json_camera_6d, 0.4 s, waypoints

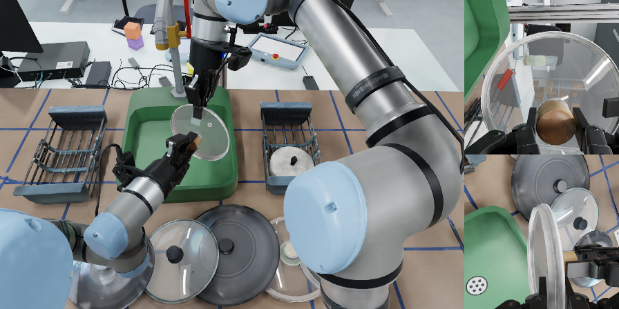R -78 -102 733, -17 84 52, -37 44 -82, 16. L -99 -30 750, 42 -60 68, 9 -72 -69, 37. Camera 869, 3 -62 -79
{"right": {"position": [-0.078, -0.102, 0.733], "rotation": [0.915, 0.327, -0.235, -0.367, 0.437, -0.821], "gripper": 0.016}, "left": {"position": [-0.099, -0.030, 0.750], "rotation": [-0.904, -0.346, 0.249, 0.087, -0.721, -0.687], "gripper": 0.037}}

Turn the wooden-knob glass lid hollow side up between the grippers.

{"right": {"position": [-0.079, -0.102, 0.731], "rotation": [0.916, 0.327, -0.234, -0.366, 0.437, -0.821], "gripper": 0.000}, "left": {"position": [-0.102, -0.026, 0.746], "rotation": [-0.904, -0.344, 0.252, 0.087, -0.727, -0.681], "gripper": 0.065}}
